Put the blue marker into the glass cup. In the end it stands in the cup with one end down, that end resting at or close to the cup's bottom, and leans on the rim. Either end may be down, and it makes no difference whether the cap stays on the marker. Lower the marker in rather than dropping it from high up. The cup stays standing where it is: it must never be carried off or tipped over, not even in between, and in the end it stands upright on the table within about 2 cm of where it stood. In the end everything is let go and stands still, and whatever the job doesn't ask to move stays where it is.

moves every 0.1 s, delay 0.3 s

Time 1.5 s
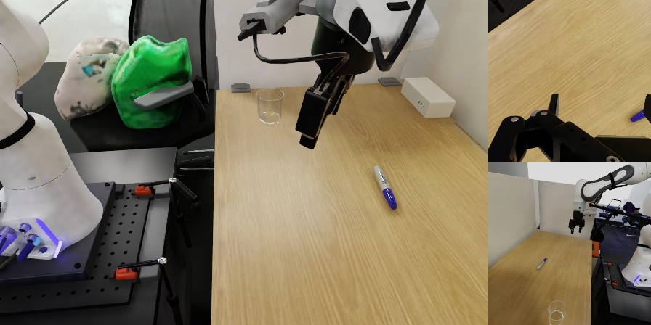C540 R530567348493598519556488582081e424459352

R540520512505514505500
R545522514506516505500
R547525514507517506491
R548527514507517506491
R547527513507517506494
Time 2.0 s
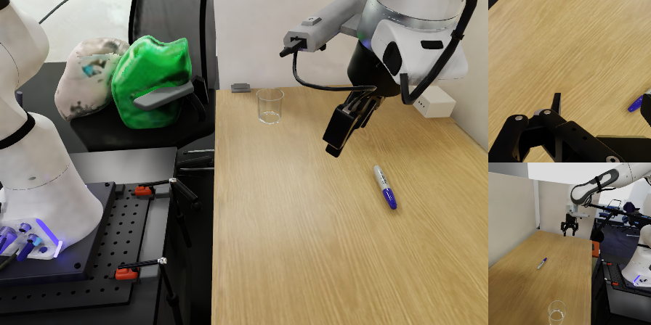C540 R545575352492596526571487569080e441465352

R546527513507517507500
R546527513507518507500
R541524513507517507500
R540526513508518507492
R540527513509519508492
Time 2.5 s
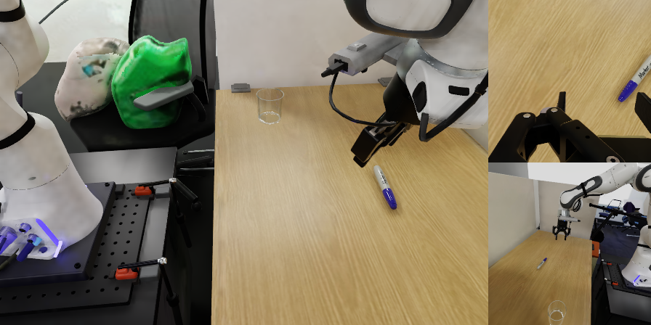C540 R558584356493594534583487554072e455472351

R534523511508516507494
R533525511508518508500
R533526512509519508500
R526521511508516507500
R523521510508515506492
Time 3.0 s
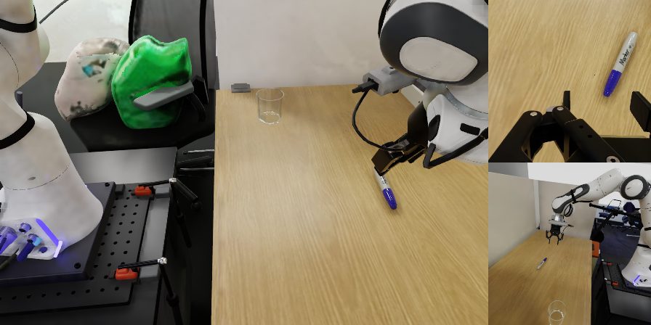C540 R571595360495590542594489534064e467482351

R520520509508515506492
R519518509507515506495
R516514506506512504500
R514512506505511504500
R512510505505511503500
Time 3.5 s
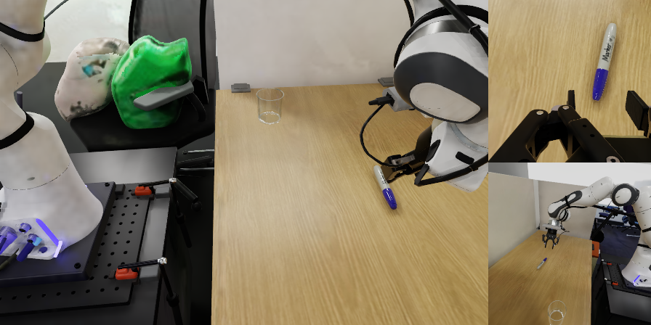C540 R578603363497587550599494515056e474490350

R510509505505510503500
R509509504505510502500
R508508504504508502500
R507508503504508502500
R507508504504509502500
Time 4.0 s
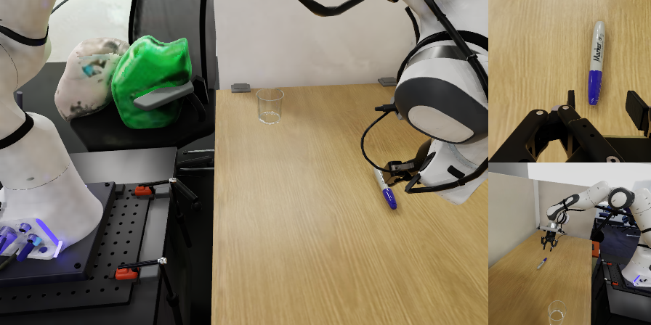C540 R580608365500584554600498504056e477494349

R506507503503508502500
R505505503503506502500
R504502502502504501500
R504500502502503501500
R504499501502503500500
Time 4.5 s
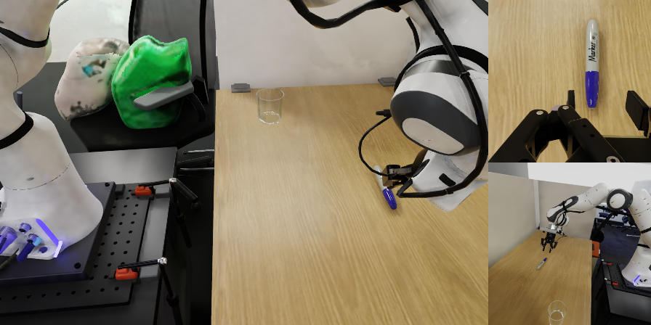C540 R581611365502583556600500497056e478496349

R504499501502503500500
R504499501502503500500
R504499502502502500500
R503499502502502500500
R503500501
R503500501
R503500501
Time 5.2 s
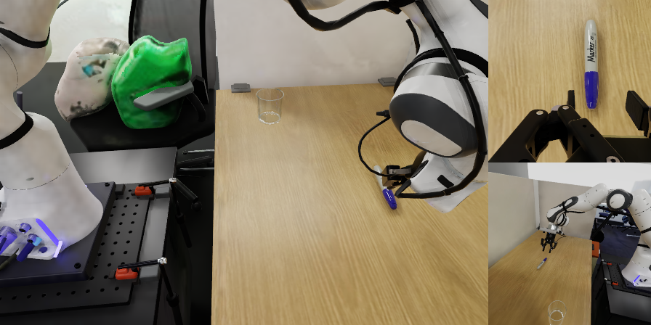C540 R581611366502583556600500496056e478496348

R503500501
R503500501
R502500500
hold
hold
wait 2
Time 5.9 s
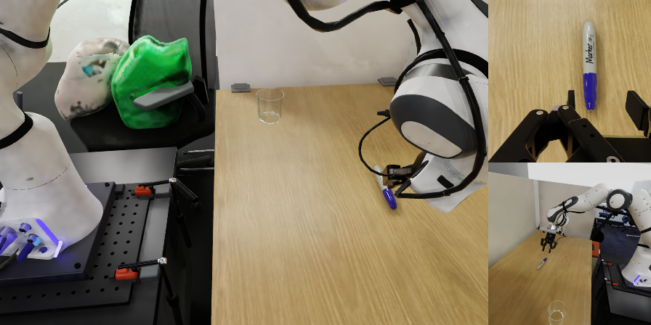C540 R582610366503582557600500495056e478497348

hold
R501509504
R501517507
R500526510
R500530511
R501529510
R501522507
R502518506
R502514504
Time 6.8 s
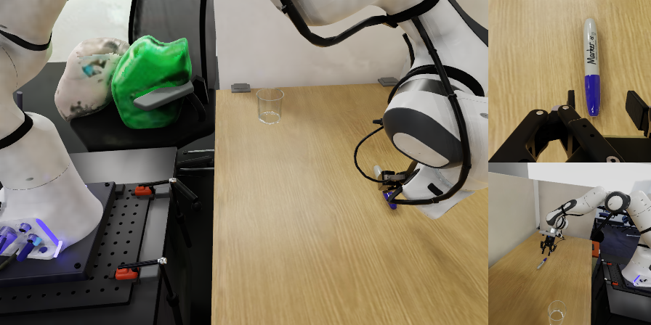C540 R582618369503582558600501493056e480500348

R501512504
R501511504499497499500
R500510503499497499500
R501510503499497498500
R500510503499497498500
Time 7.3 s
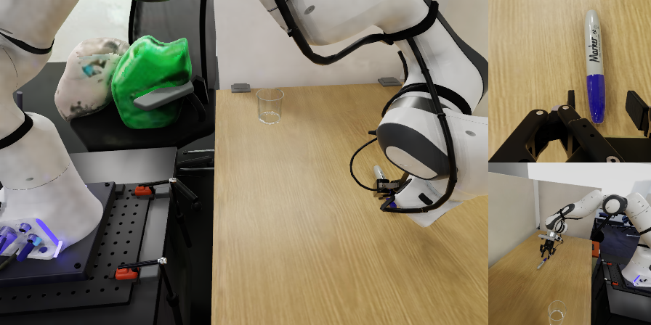C540 R582624370503582558600502492056e482504349

R500509502499497498500
R500506502499497498500
R500504501500497498500
R500502501500497498500
R500501501500497498500
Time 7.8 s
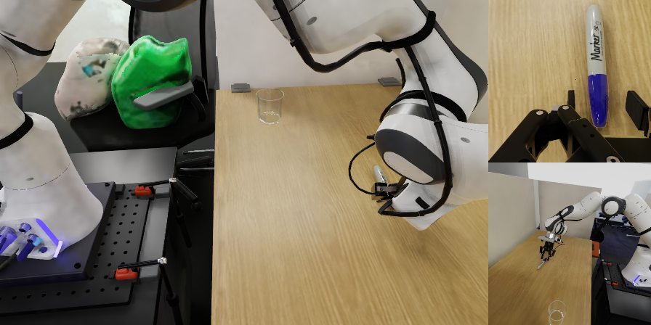C540 R582627371502582557600502493056e483506349

R499501501499497498500
R499501501499497498500
R499501501499497498500
R499501500499497498460
R499501500499497498460
R499501500499497498460
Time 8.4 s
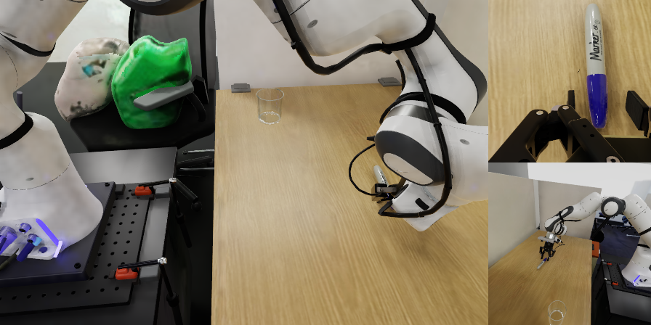C540 R582628371503582558600502493056e483506349

R498501500500498499460
R498501500500499499468
R498501499500499500478
R498501499499500500481
R498501499499500500481
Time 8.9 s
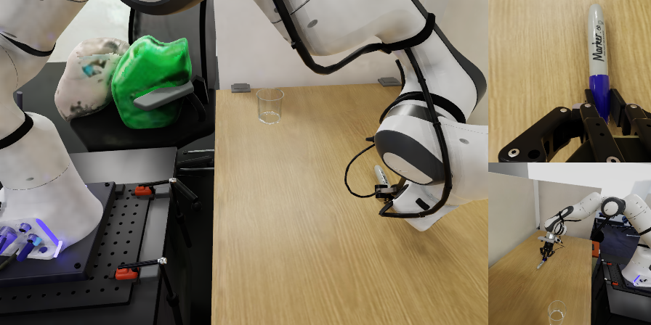C540 R583628372503582558600500494020e483506349

R498501499499500500481
R498501499
R498501499
R498501498
R497501498
R497499498
R497496499499499500490
R495490502496496498490
R493484505494493496490
R488474511490488494490
R481466516487485492490
R473459522484482491490
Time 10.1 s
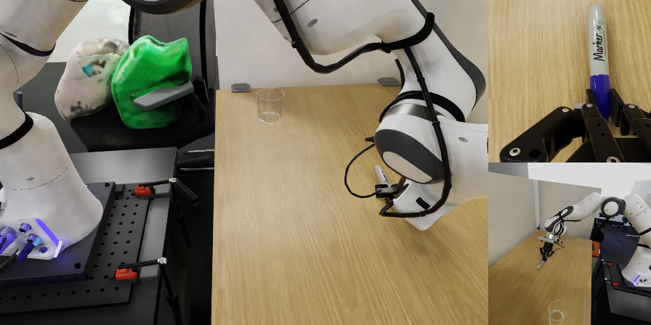C540 R584627373504582556600498497020e482504351

R466454527483481490490
R458453533482480490490
R453453537482480490490
R452458535484482491490
R454463530485485492490
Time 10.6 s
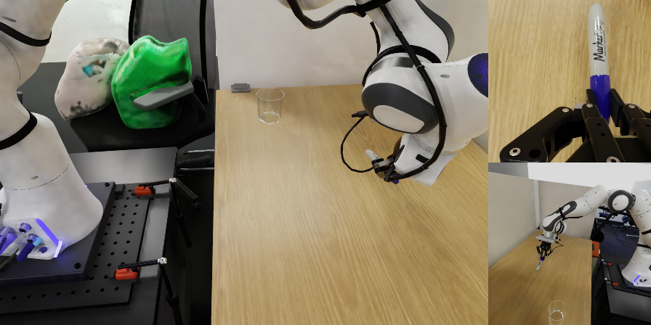C540 R581615384505590543597486518020e476494359

R457468525487487493490
R465476514490491495490
R467477514490492496490
R469476516489492495490
R468473521488491494490
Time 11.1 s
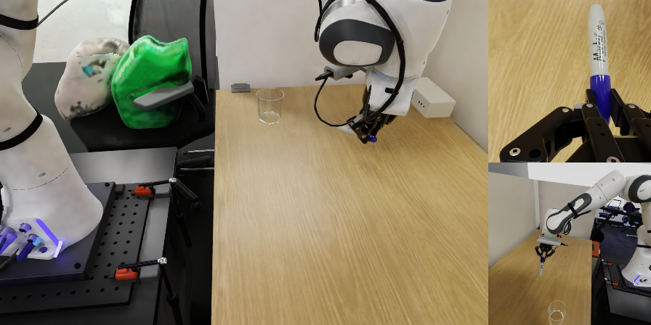C540 R569602401509595529588479542020e463480369

R472476518491493495490
R471474520491492495490
R471474519490492495490
R470472521489491494490
R474476518491493495490
